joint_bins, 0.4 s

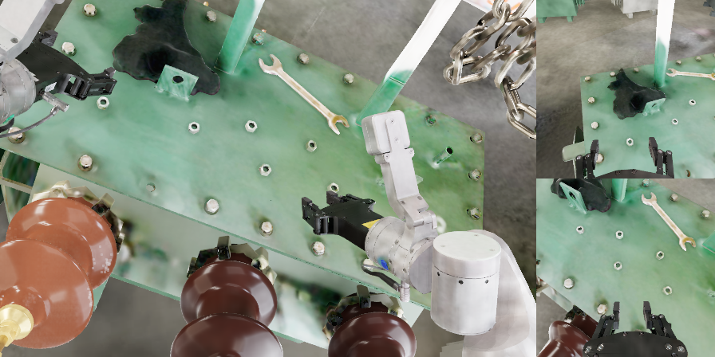R joints 14 16 -40 -112 52 68 -38, 418 -15 89, 55 31 -78, 52 -85 4, 33. L joints 4 15 -25 -116 14 55 -53, 463 335 149, 79 -21 -58, -26 -97 0, 70. Camera 93 223 698, 47 -22 -86, 18 -92 34

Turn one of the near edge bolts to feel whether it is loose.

148 116 104 151 149 127 114 118 128 128 128 128 128 128 128 255
